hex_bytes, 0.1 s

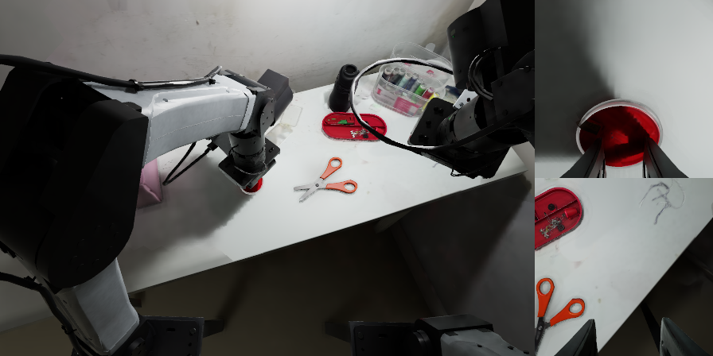R 248 381 225, 22 91 35, 86 0 -52, 40. L -41 548 256, -1 100 -1, 66 1 75, 26. Camera 569, -2 91 42, 100 2 0

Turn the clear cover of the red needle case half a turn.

8008008008008008009397FD804803800800800BD2
